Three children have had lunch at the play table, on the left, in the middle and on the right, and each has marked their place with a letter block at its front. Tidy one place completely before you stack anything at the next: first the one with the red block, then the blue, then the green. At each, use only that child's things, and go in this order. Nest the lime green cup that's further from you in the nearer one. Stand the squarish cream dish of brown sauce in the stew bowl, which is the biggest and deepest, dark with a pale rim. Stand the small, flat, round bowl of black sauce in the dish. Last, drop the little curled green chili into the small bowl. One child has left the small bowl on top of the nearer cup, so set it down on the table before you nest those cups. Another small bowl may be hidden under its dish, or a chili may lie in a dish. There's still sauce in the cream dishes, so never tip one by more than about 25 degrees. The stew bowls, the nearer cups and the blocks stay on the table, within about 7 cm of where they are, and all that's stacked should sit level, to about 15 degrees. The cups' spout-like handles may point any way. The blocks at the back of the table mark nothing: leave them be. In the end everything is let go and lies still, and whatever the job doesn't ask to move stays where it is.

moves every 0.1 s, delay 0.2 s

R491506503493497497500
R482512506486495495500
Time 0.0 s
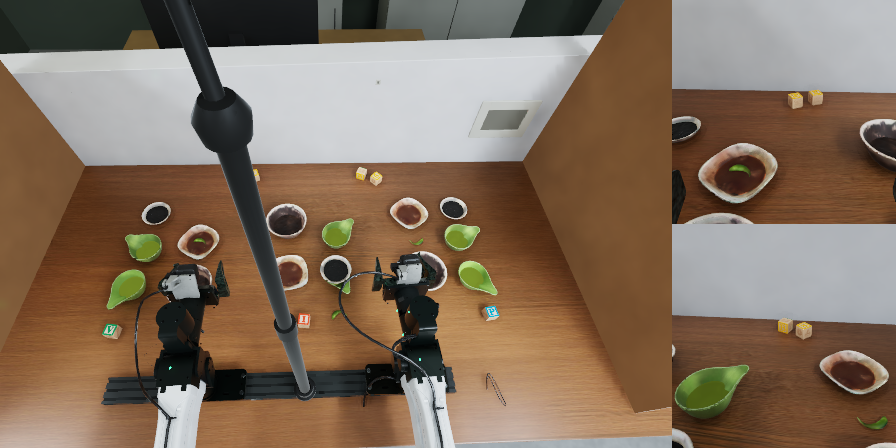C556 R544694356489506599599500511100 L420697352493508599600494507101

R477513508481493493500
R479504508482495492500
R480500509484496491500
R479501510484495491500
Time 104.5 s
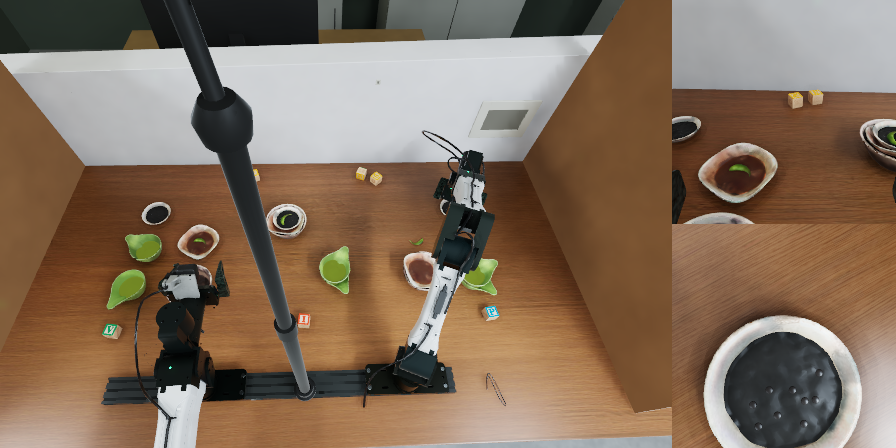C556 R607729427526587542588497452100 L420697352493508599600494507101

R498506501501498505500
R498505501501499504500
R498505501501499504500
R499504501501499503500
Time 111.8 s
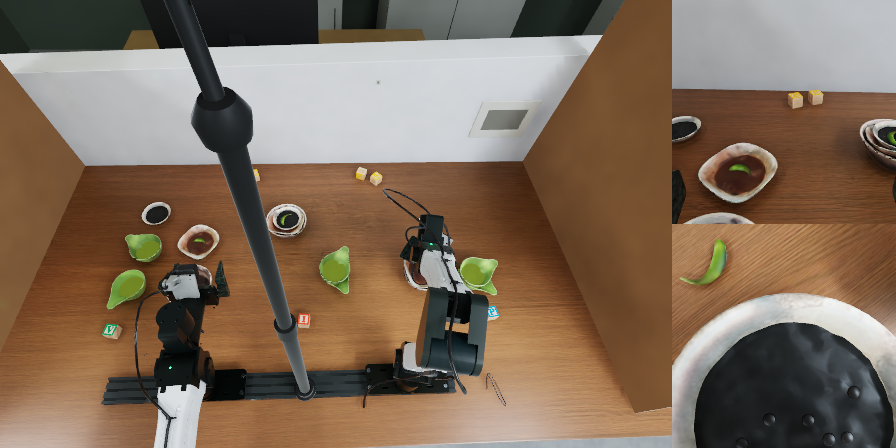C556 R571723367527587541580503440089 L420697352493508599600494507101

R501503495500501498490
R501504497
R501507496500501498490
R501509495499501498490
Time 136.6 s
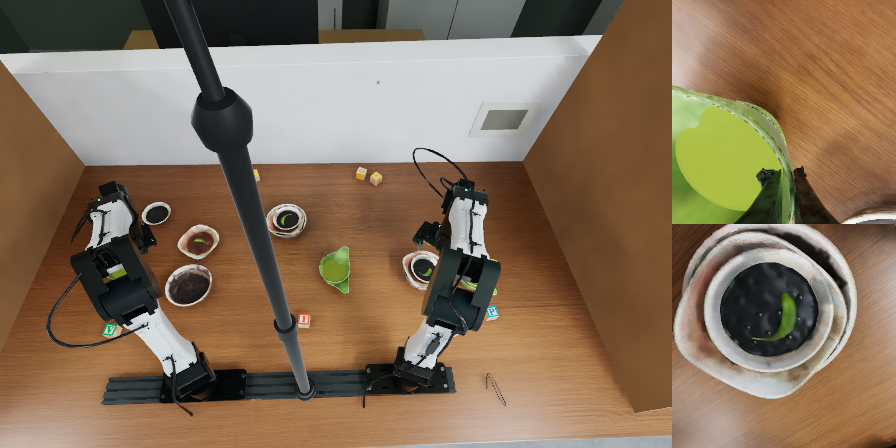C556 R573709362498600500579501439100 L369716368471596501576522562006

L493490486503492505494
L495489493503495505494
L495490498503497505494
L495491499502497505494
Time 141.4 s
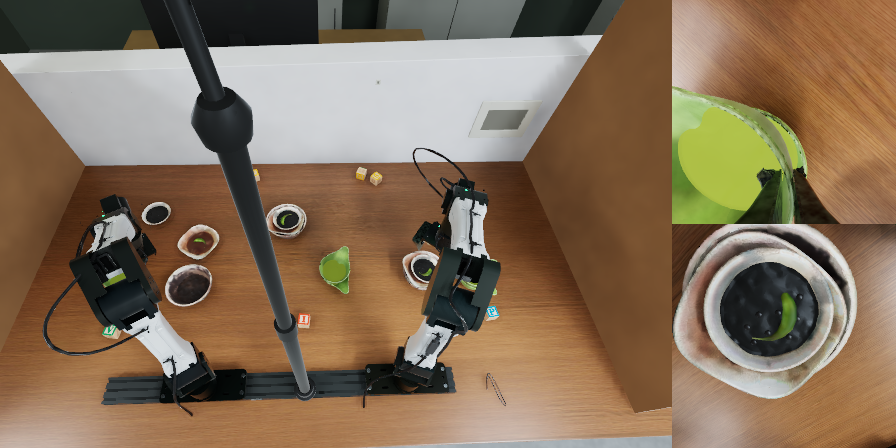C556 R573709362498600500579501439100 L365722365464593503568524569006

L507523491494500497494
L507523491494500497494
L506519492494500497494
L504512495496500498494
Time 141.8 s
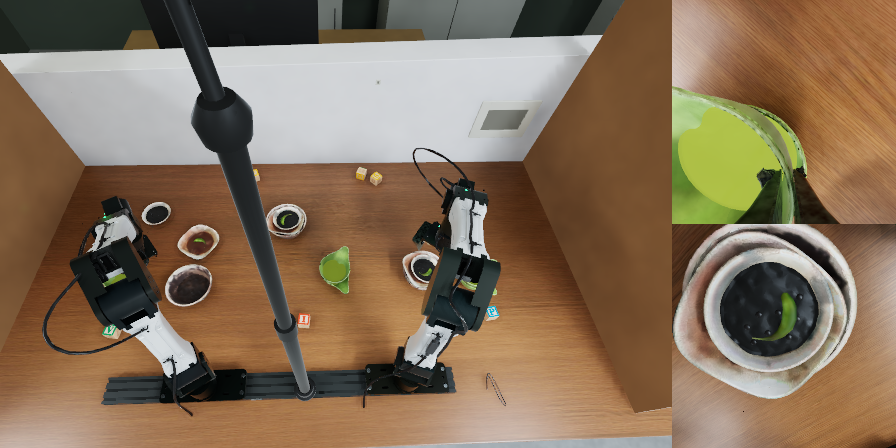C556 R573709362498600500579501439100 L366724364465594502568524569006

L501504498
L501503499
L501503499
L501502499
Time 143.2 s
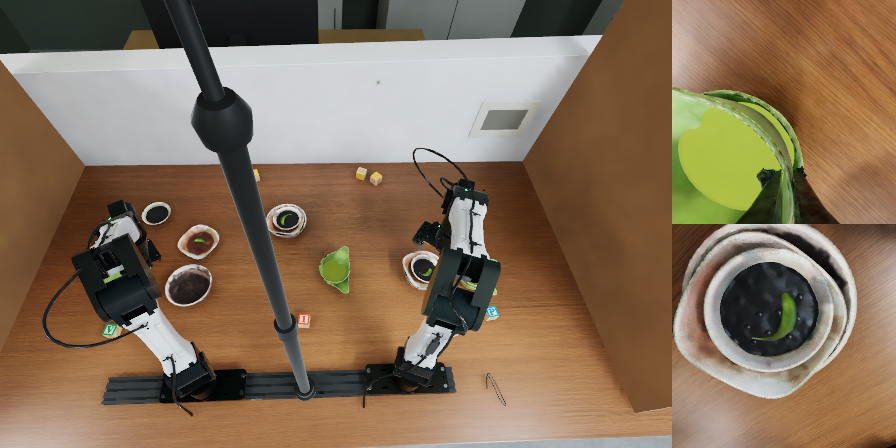C556 R573710362498600500579501439100 L367727363466594498569527568006

L502500501501501499513
L500495501
L499494501
L499494501
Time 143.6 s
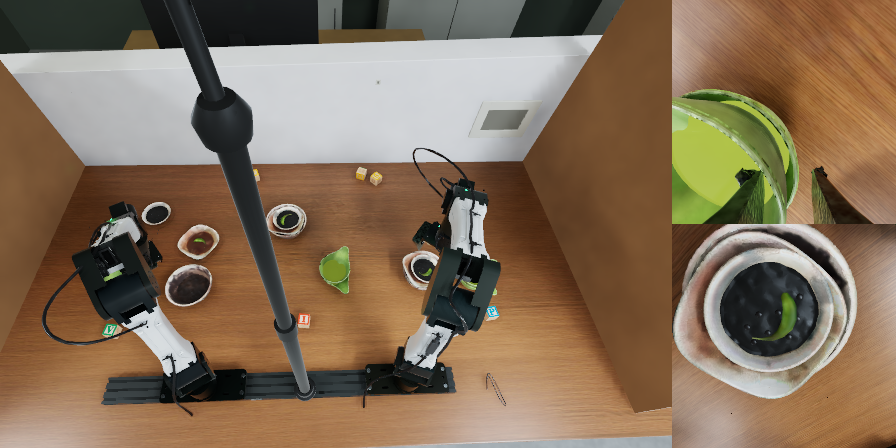C556 R573710362498600500579501439100 L368729363468595497569526567023

L498474510506501504500
L498453519511501507500
L507449520510497505500
L515451523509493502500
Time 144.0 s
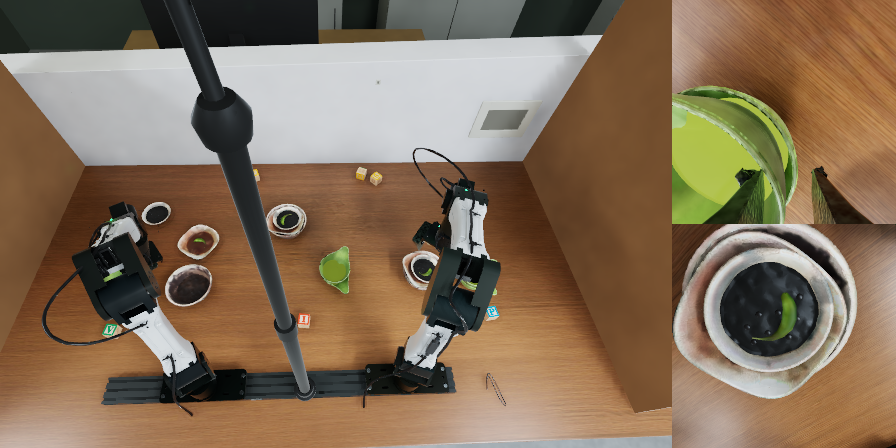C556 R573710362498600500579501439100 L368728362468595497569525567023

L520469530508488499500
L521484537510484498500
L521495541510483497500
L524505539508481495500
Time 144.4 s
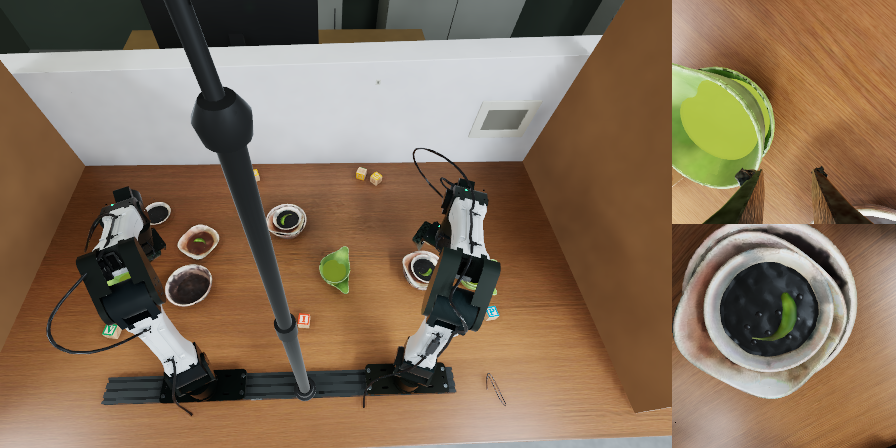C556 R573710362498600500579501439100 L375717367468595500566522572023

L525507539507480494500
L524505540508480494500
L524504541509480495500
L525504540509480494500
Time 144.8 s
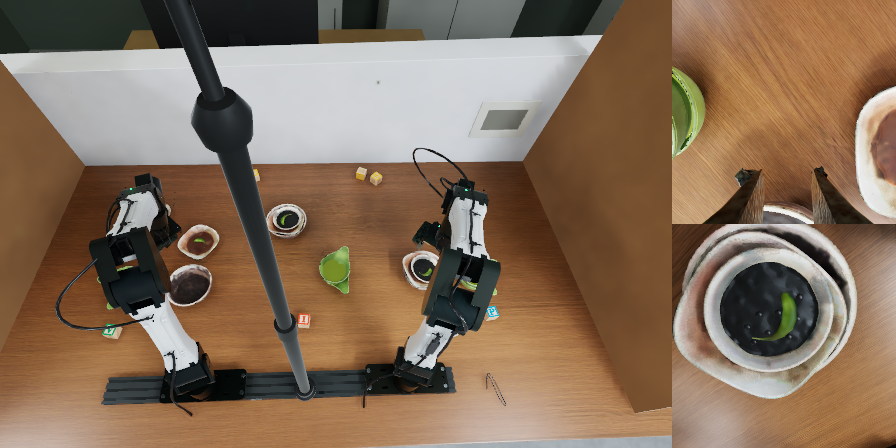C556 R573710362498600500579501439100 L384719378473596501555515582023

L525505538508481494500
L517503528506485496500
L514504524505487496500
L512504522504488497500
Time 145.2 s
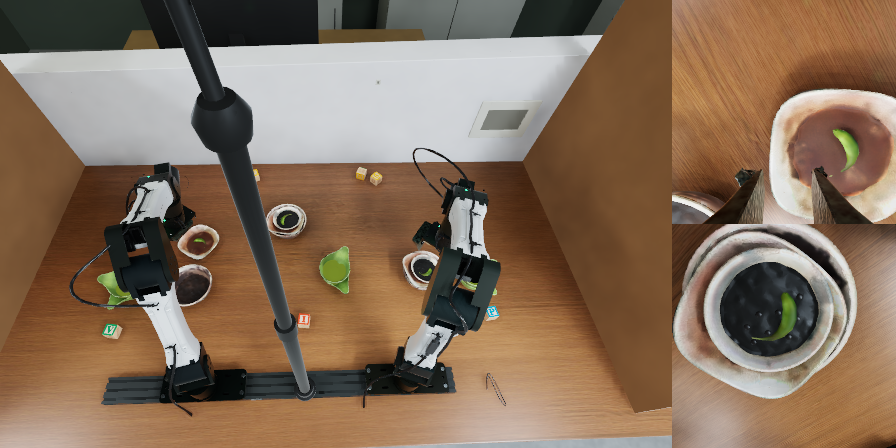C556 R573710362498600500579501439100 L393722388479598503541506591023

L512505523504490497500
L512506520503491497500
L510505517503493498500
L506505512502495499500
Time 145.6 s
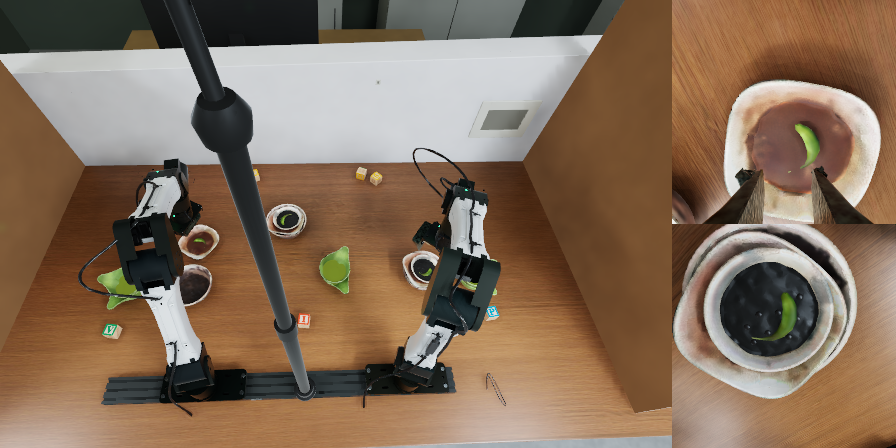C556 R573710362498600500579501439100 L397724393482598504532502595023

L503506509502497499500
L501508507
L501510506500499500500
L501513503
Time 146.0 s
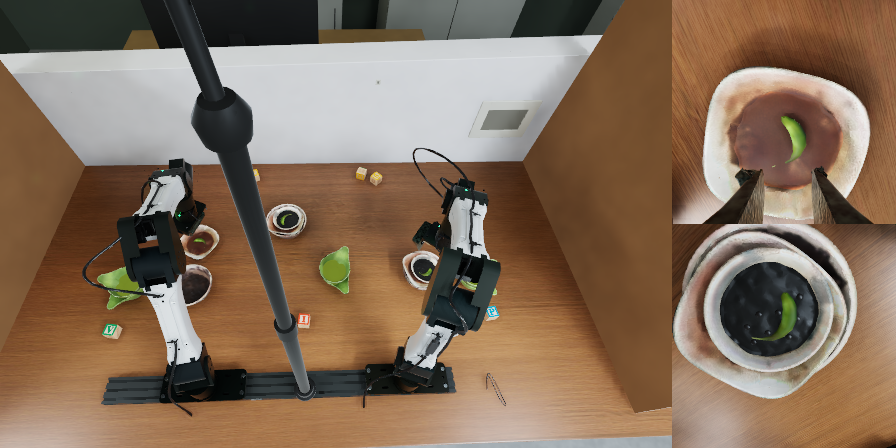C556 R573710362498600500579501439100 L399725395484599504528501596023

L501513502
L501510502
L501509501
L501509500
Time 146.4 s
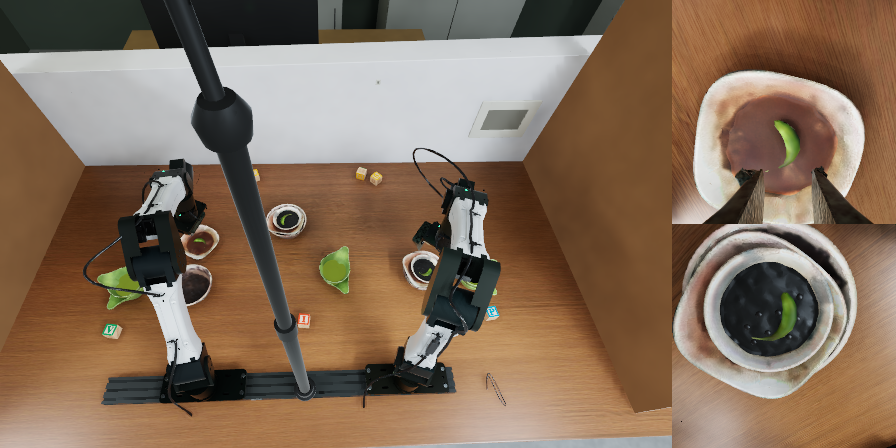C556 R573710362498600500579501439100 L399726396484599504527500596023

L501509501
L501507500
L501504500
L500501500
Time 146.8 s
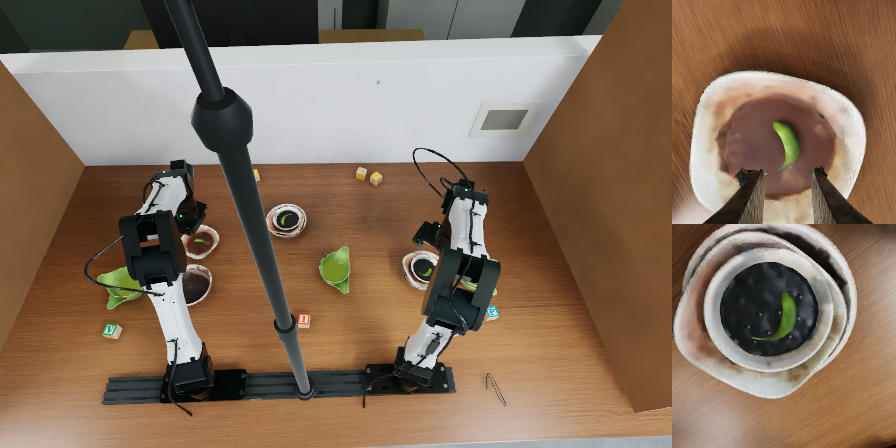C556 R573710362498600500579501439100 L400728396484599504527501596024

hold
hold
hold
L500509500
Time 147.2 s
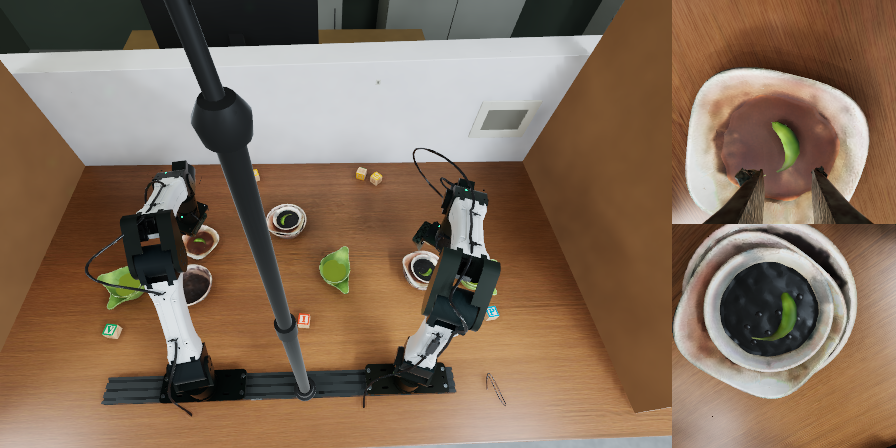C556 R573710362498600500579501439100 L400728396484599503527501596024

L500517500
L501521498499500499500
L501516497
L500513498
L500511500
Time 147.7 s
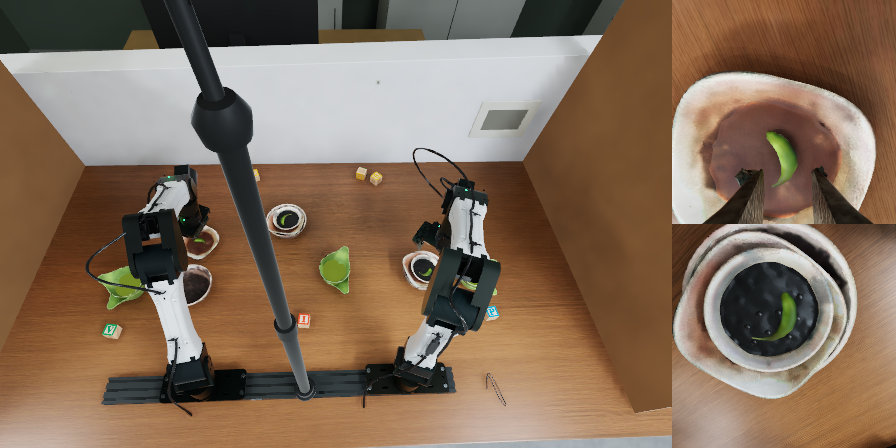C556 R573710362498600500579501439100 L400733396484599504527501596024

L500511499
L501512498
L501511499
L500510499
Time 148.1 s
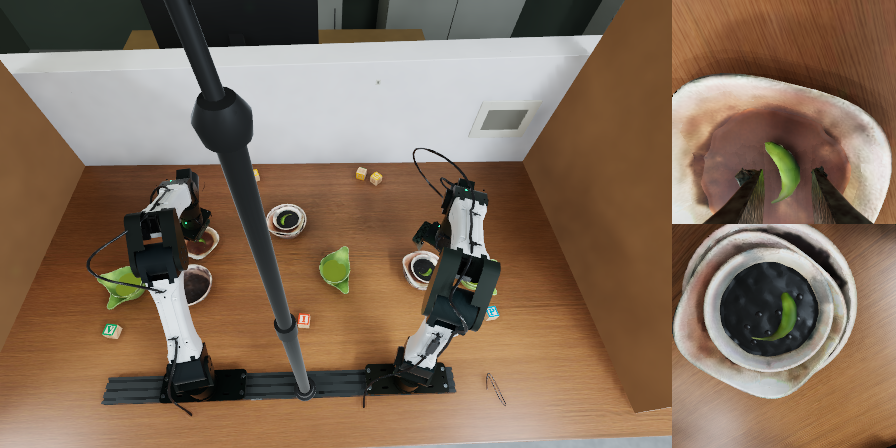C556 R573710362498600500579501439100 L400737396484599504527501596024

L501510499
L501508499
L501505499
L501503499
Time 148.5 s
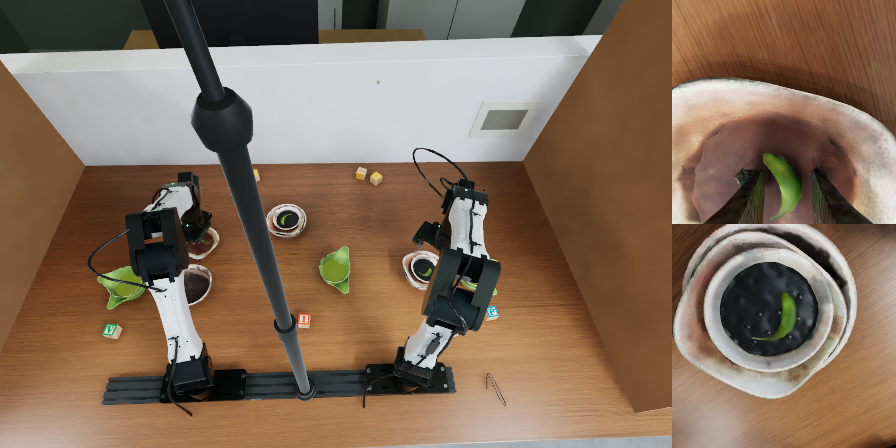C556 R573710362498600500579501439100 L400739396484599504527501596024

L500502499
hold
L501502500
L500502499
hold
L500502499
L501502500
L501502499
L501502500
hold
L501502499500500500476
L500502499500500500476
L500501499500500500490
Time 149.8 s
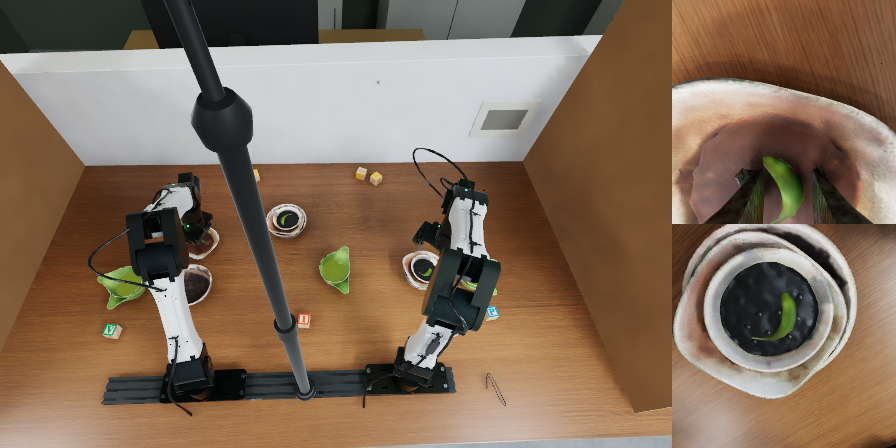C556 R573710362498600500579501439100 L400740396484599504527501596017

L500501499500500500490
L500501499500500500490
L498479508505500501490
L497458517510500502490
L505451506507502500490
L512445496505504498490
L513443494506505498490
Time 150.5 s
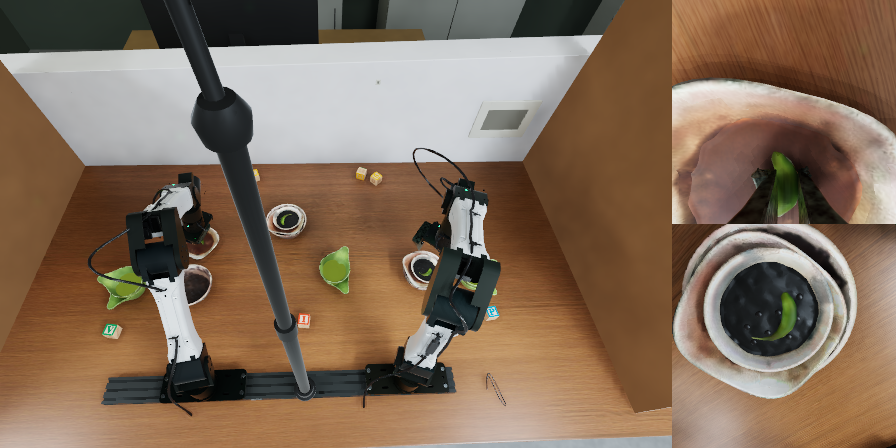C556 R573710362498600500579501439100 L400740396485599503527501596010

L521453491507507497490
L529468483504508496490
L534478477501509495490
L535482477501510495490
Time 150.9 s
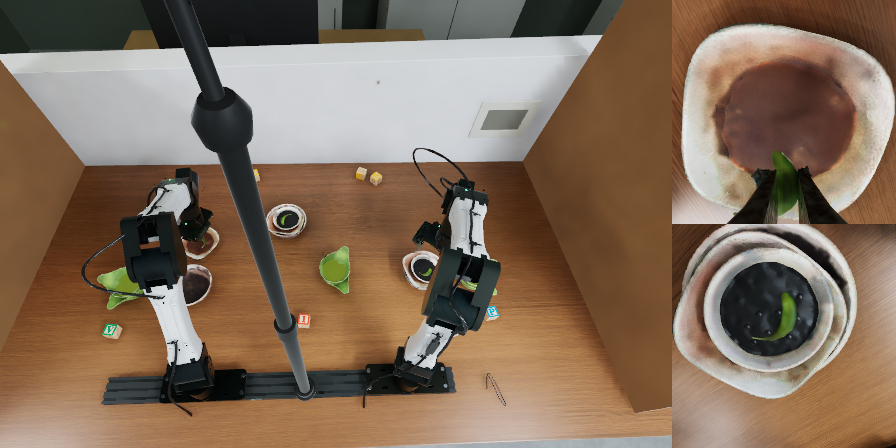C556 R573710362498600500579501439100 L405731391489599504530500595010

L534483478502510494490
L532483481503509495490
L521482491504507496490
L512489499505504498490
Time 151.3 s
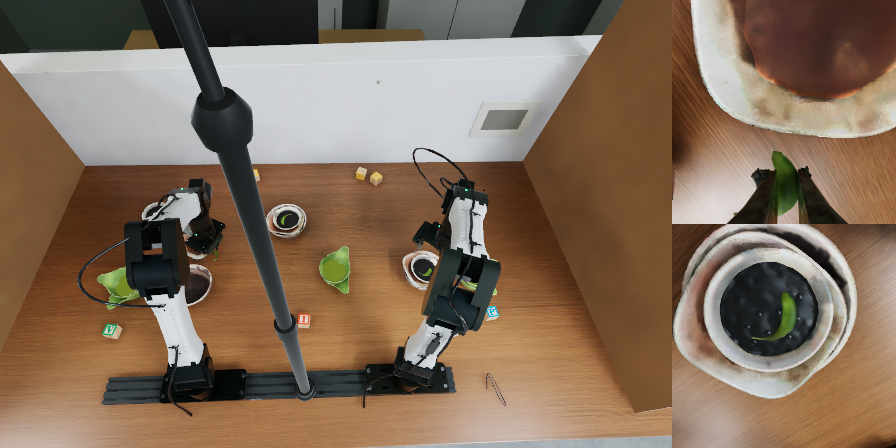C556 R573710362498600500579501439100 L416732381496600498538504592010

L505496502505503499490
L503499501503502500490
L503495502503502500490
L502497503503502501490
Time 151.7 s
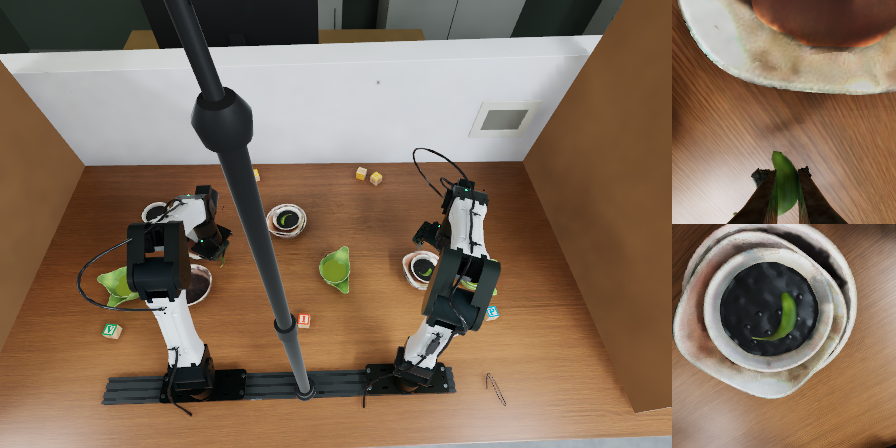C556 R573710362498600500579501439100 L420735377499600497541503591010

L501500502502502501490
L501501502
L500501502
L500502501500502501490
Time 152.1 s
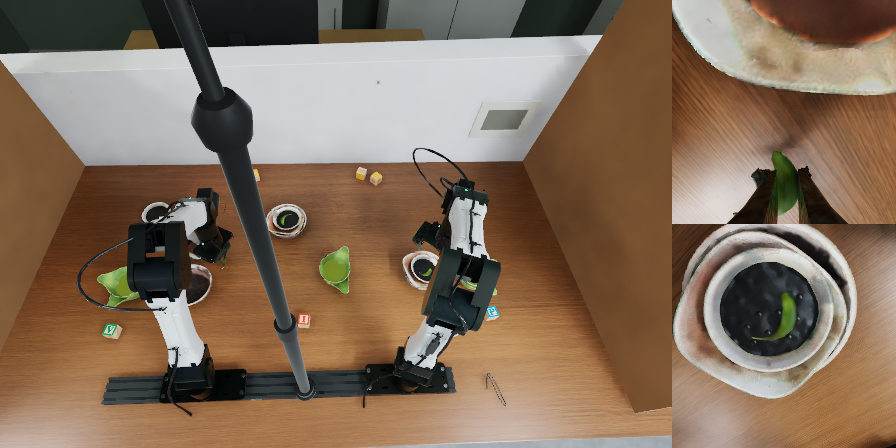C556 R573710362498600500579501439100 L421737377500600498542502591010

L500502501
L500503502
L501500503
L501496502
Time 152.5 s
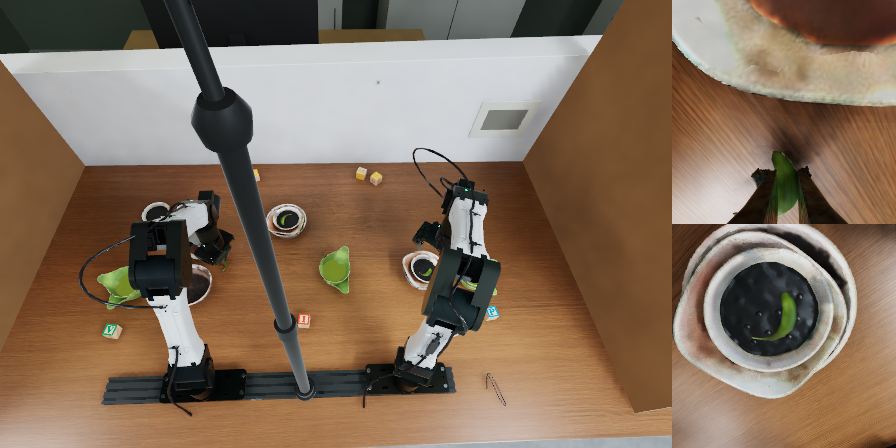C556 R573710362498600500579501439100 L421740377500600497542503591010

L500494503
L501494503
L500494503
L501494503
L501494503
L501494503
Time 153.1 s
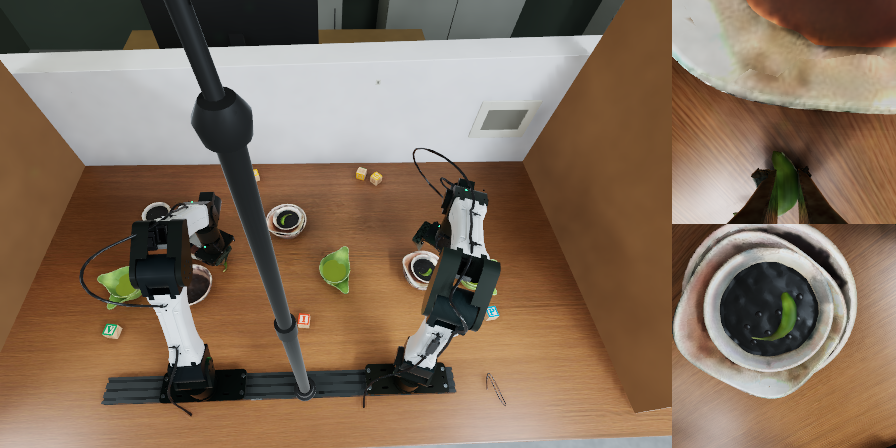C556 R573710362498600500579501439100 L421741377500600497542503591010

L500494503
L500494503
L499494504
L499494504
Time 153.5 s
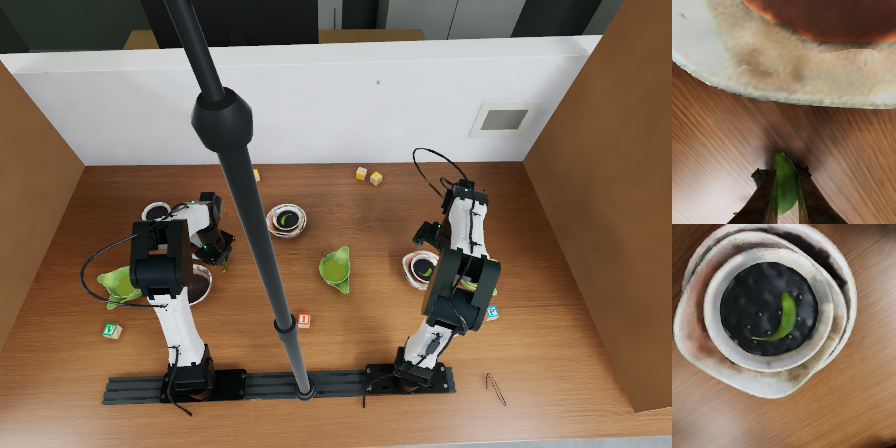C556 R573710362498600500579501439100 L421741377500600497543503590010

L499495504
L499495504
L499495504
L499495504
L499496503
L499497503
L499498502
